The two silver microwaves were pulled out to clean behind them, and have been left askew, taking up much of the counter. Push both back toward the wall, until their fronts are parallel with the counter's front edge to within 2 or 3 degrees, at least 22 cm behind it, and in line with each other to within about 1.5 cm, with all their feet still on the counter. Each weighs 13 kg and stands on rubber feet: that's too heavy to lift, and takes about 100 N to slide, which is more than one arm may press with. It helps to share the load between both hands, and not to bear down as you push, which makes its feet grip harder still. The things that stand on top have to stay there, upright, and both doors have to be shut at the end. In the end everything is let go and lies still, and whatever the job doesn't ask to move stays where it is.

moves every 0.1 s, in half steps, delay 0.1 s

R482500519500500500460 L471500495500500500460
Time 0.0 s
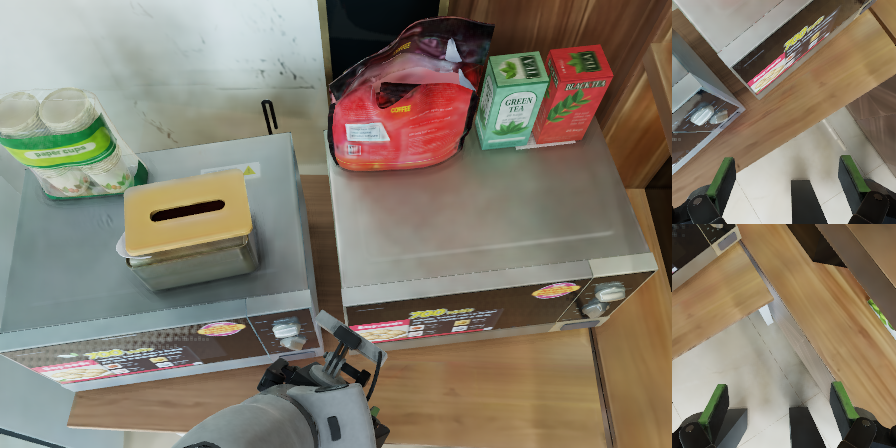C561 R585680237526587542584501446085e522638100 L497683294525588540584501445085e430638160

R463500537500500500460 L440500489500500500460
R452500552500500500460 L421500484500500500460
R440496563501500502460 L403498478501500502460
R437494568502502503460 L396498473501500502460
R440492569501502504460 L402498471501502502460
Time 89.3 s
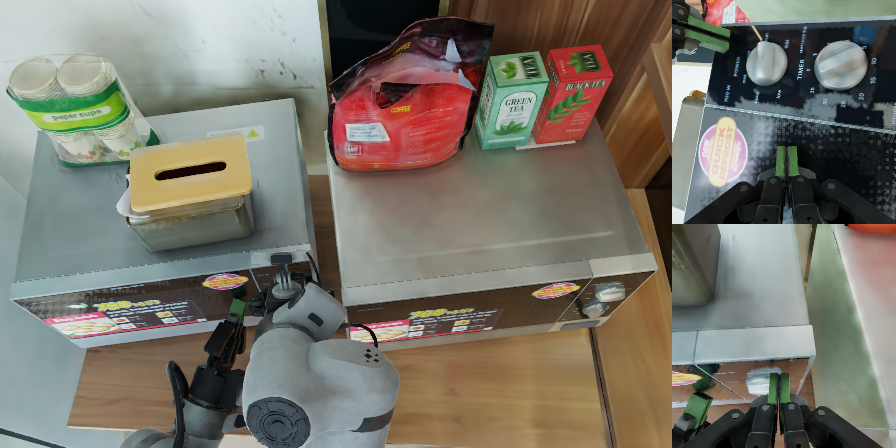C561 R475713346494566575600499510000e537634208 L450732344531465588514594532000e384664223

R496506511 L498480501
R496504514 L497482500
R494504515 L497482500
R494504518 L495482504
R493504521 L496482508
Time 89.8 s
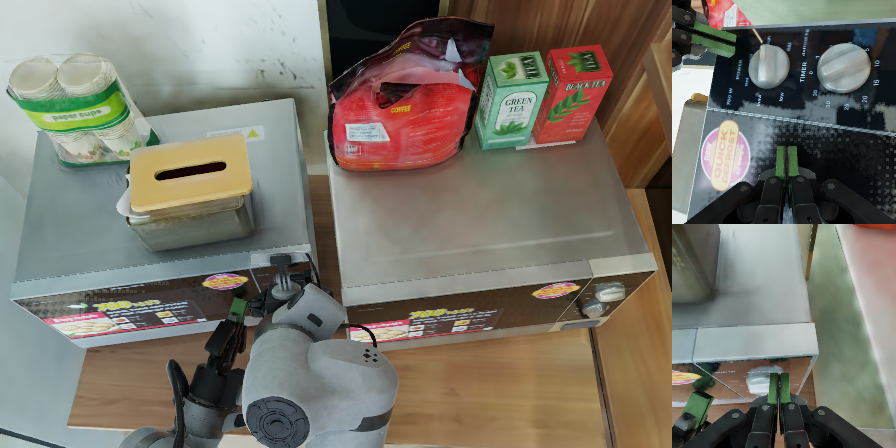C561 R475714346493566575600499509000e537635209 L450732344532465588513594532000e385663223

R502504532 L488476523501496502500
R513506541503500500500 L480468536
R517506550504500499500 L473460550506494501500
R523506561506502498500 L467454565506492501500
R527506568506502498500 L463450573507492499500
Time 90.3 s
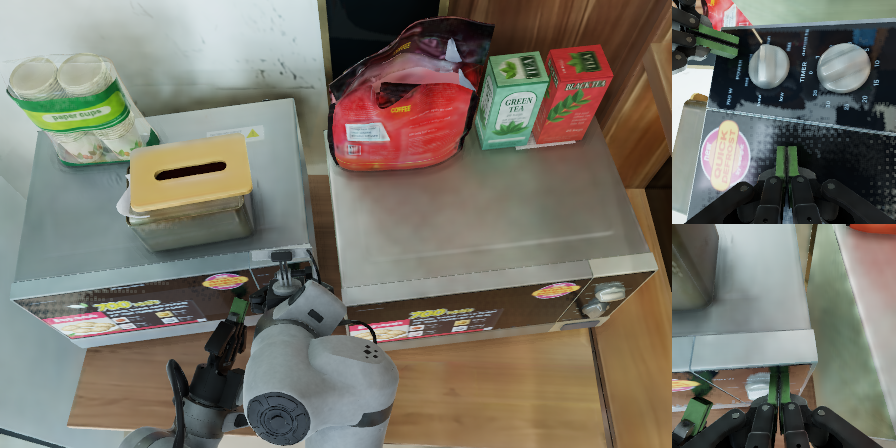C561 R475714348493565576600499509000e537636210 L450732344532465588513594532000e385663223

R533506576507502497500 L460446581509490498500
R531506583507502497500 L460444588509490498500
R531506590509502498500 L461444595509490498500
R528506596507502499500 L460444601509488498500
R527508601507502499500e495566555 L458444608509488498500
R528506606507502499500 L456444612509488498500
R527506607507500499500 L456444615512488498500
R528506606507500499500e496572559 L455444613512488498500e506508546
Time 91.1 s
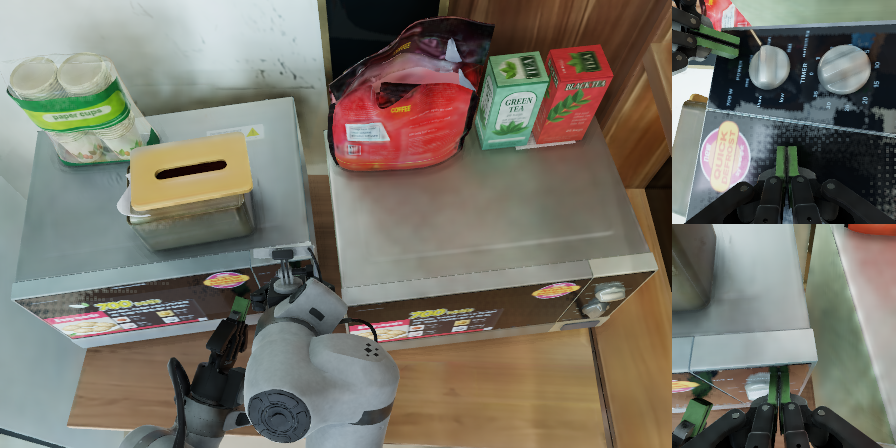C561 R475714348494565576600499509000e537636210 L451732345532466589513594531000e385662223

R528506606507500499500e495572558 L453442614512488498500e506508546
R521506591506500501500 L467450596510490500500
R511506578e492554545 L475456581510492502500e506500536
R510506574503498500500e493550542 L477458577510492502500e506500536
R505504567e490546539 L484462564508494504500
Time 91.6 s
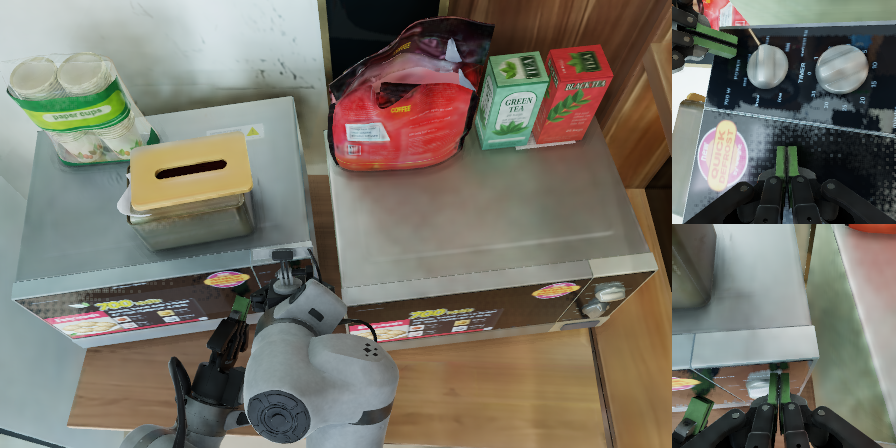C561 R475714348494565576600499509000e537636210 L451732345532467589514594530000e385663223

R499504560e489542534 L489462557508496504500e507496528
R490506549500496500500e487538528 L496468547508496504500e507494528
R488506543 L500468541508496504500e507492525
R491506543 L500470538508496504500
R486506537e486530524 L499472534507498502500
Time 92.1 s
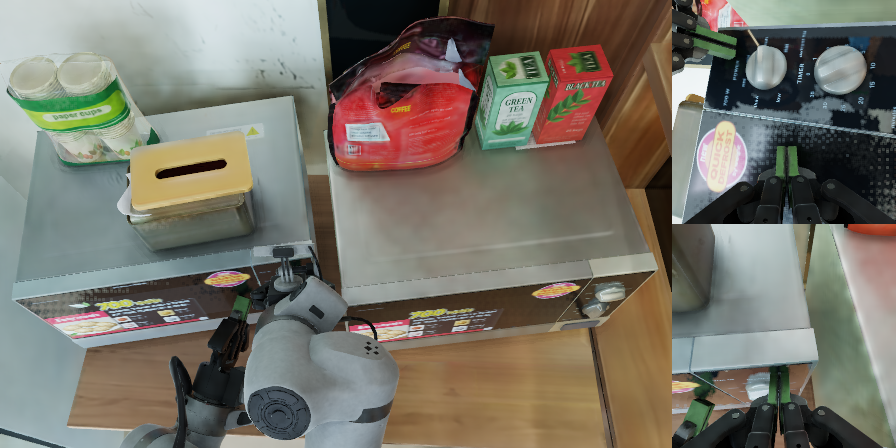C561 R475714349494565575600499508000e537637211 L451732346532467589513595530000e385663223

R485506532e486528521 L497474528505498503500
R486506527 L498476522505498503500
R486506524 L498476517
R487506518500494500500 L500478513
R487506518 L500478513
R488506520 L500478513
R488506520 L500478513
R488506520 L503478513
R500500500500500500500 L500500500500500500500
hold
R500500497
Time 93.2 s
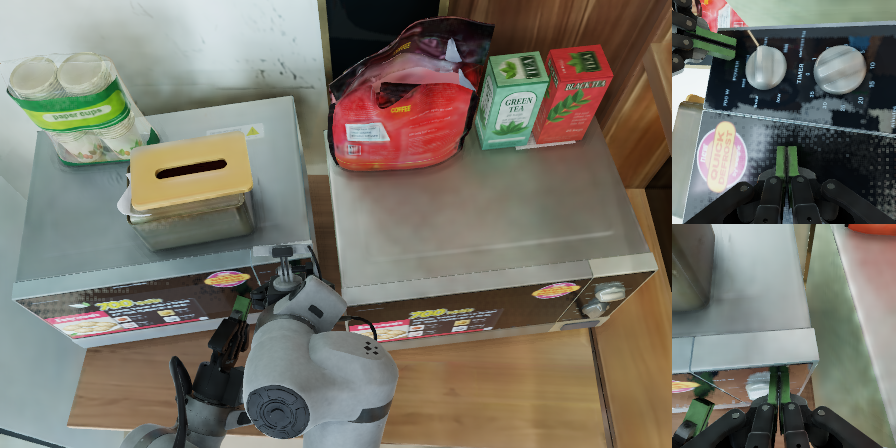C561 R475714349494566575600499508000e537637211 L451732346532467589513595530000e385663224

hold
hold
Le500500500
Le500500500
hold
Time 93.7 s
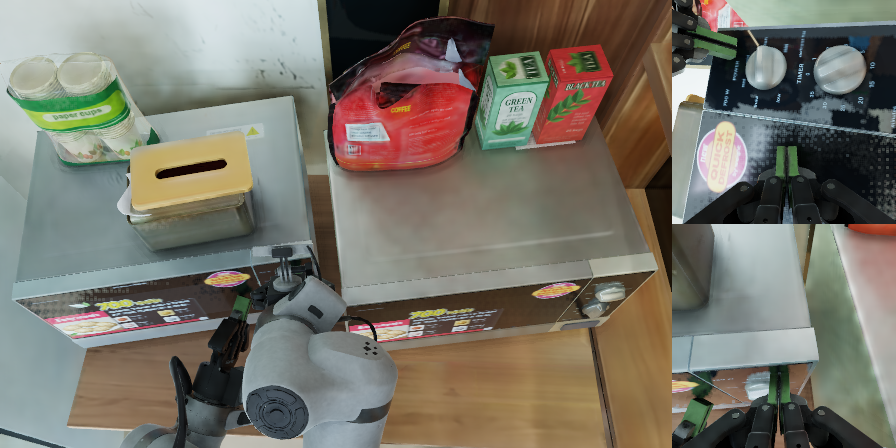C561 R475714349495566575600498508000e537637211 L451732346532467589513595530000e385663224

hold
hold
hold
hold
hold
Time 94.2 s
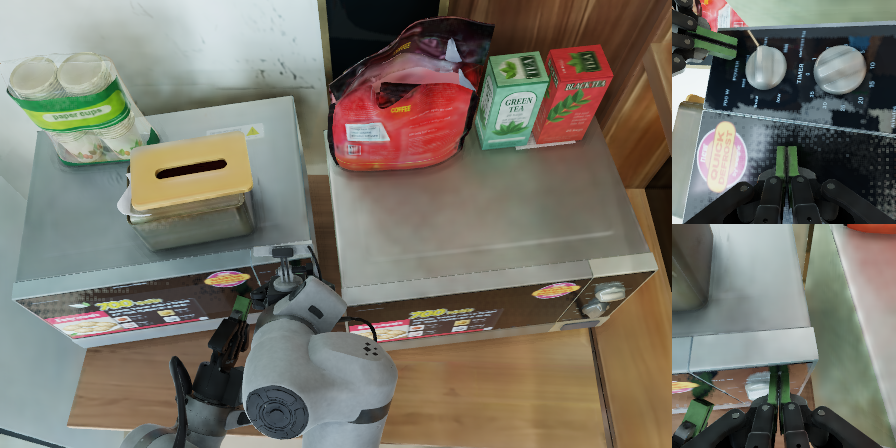C561 R475714349495566575600499508000e536637210 L451732346532467589513595530000e385663224

hold
hold
hold
R502504499
R502504499
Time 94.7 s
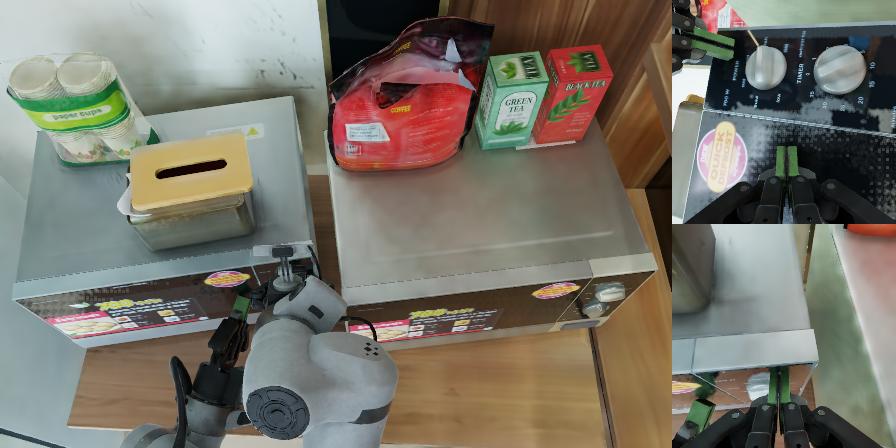C561 R475714349494565575600500508000e536637210 L451732346532467589513595530000e385663224

hold
hold
hold
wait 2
R507500518502498499500 L489482519504498499500
R515498534503496500500 L482464538508496501500
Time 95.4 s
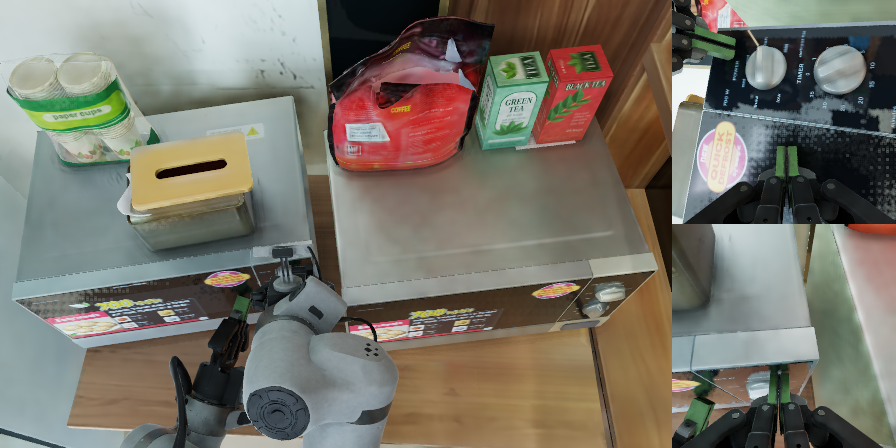C561 R475714349494566575600499509000e536637210 L451732346532467589513595530000e385663224

R519498546506498501500 L473456552510494500500
R518496557507500502500 L466450566512494498500
R518496565508502501500 L460446575512492498500
R519496572508502501500 L457442583513492497500
R520496579508502501500 L457440591513490497500
R520496586508502501500 L458440598513490497500
